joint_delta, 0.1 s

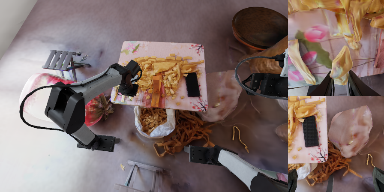R joints -14 76 99 -85 -6 -11, 271 -356 323, 49 -1 -87, -1 -100 1, 98. L joints -28 108 73 -56 4 -20, 289 144 46, -4 -6 -100, -13 -99 6, 22. Camera 55 5 731, 32 9 -94, 11 -99 -5

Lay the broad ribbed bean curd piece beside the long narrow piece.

L485501472528469463496
